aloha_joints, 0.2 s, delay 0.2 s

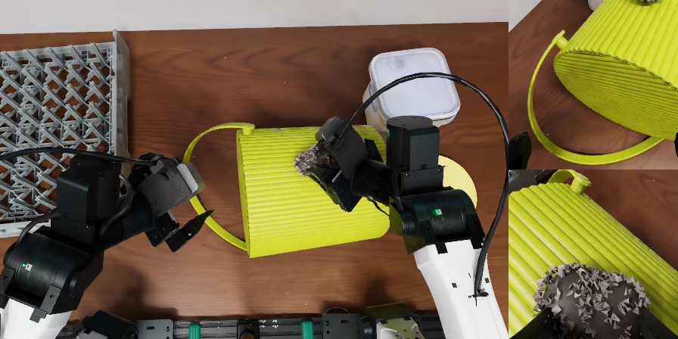R joints 8 64 60 -46 -31 -29, 283 -132 259, 48 57 -66, 75 -67 -3, 44. L joints -23 57 60 -48 24 28, 235 80 290, 47 -62 -63, -84 -53 -10, 91. Camera 66 -15 885, 32 -1 -95, -3 -100 0
[-0.397, 0.989, 1.055, -0.831, 0.416, 0.484, 1.00, 0.138, 1.125, 1.053, -0.810, -0.540, -0.508, 0.48]

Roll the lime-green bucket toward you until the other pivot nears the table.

[-0.397, 0.989, 1.055, -0.831, 0.416, 0.484, 1.00, 0.381, 1.161, 1.059, -0.741, -0.408, -0.338, 0.41]
